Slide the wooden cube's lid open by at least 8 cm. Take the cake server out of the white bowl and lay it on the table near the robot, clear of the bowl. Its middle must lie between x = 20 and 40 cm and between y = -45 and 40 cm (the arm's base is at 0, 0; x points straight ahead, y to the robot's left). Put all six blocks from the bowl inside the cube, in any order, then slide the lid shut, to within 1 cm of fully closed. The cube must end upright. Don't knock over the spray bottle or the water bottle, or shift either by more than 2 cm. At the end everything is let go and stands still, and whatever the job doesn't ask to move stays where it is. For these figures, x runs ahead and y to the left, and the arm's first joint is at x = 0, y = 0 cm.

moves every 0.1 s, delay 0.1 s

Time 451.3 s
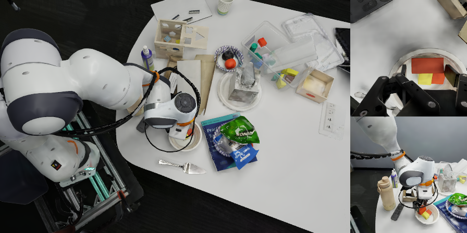C574 R508757310497600500586503551070e436604298

R509515496499498498500
R509513496499499498500
R508510497
R508509497499499497500
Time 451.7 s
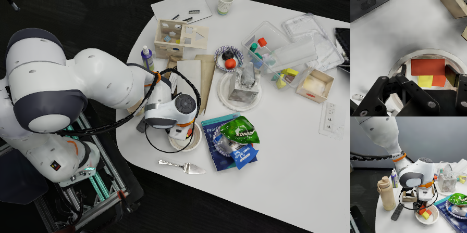C574 R509759310497600500586503551070e437605299

R508508497499498497500
R508508497499499498500
R505508496
R504506497
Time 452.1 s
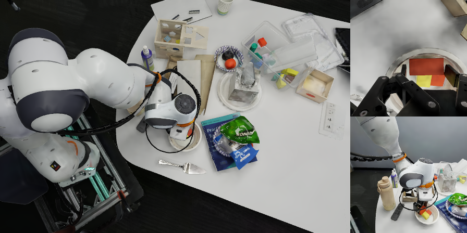C574 R510760309498600500585502552070e438606300

R503503499
R502501500
hold
R500498501
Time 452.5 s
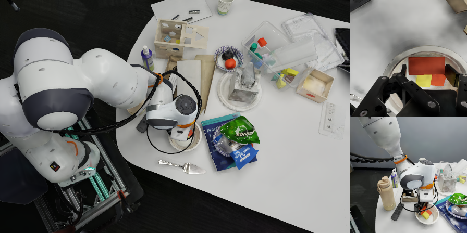C574 R511761309499600499585502552070e439607301

R499498501
R499498500
R498498500
R498498500
R498498500
R498499500
R498499500
R498499500500500500460
R498499500500500500460
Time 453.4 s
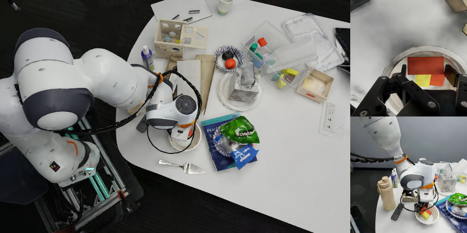C574 R511761309499600499585502552067e439607301

R498499500500500500460
R498499500500500500460
R498499500500500500460
R498499500500500500460
